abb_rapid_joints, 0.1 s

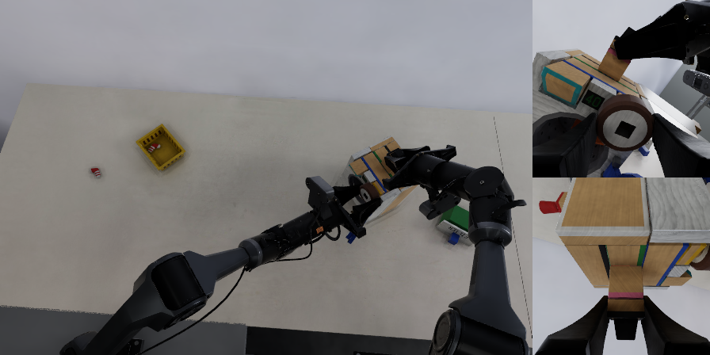R joints -15 99 -78 44 53 110, 438 -301 234, 60 36 -71, -52 85 0, 31. L joints -52 136 -89 6 -43 -33, 371 -246 175, 52 -86 0, -74 -45 49, 51. Camera 71 -36 966, 39 2 -92, 6 -100 0
T_ROB_R: MoveAbsJ [-15.4,98.6,-78.0,43.7,52.7,109.9], vmax, fine, tool0;
T_ROB_R: g_MoveTo 30.8;
T_ROB_L: MoveAbsJ [-52.1,136.2,-89.1,6.5,-43.1,-33.4], vmax, fine, tool0;
T_ROB_L: g_MoveTo 51.2;

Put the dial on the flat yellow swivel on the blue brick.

T_ROB_R: g_MoveTo 0.0;
T_ROB_L: MoveAbsJ [-51.9,136.2,-88.6,6.8,-43.6,-33.6], vmax, fine, tool0;
T_ROB_L: g_MoveTo 70.1;
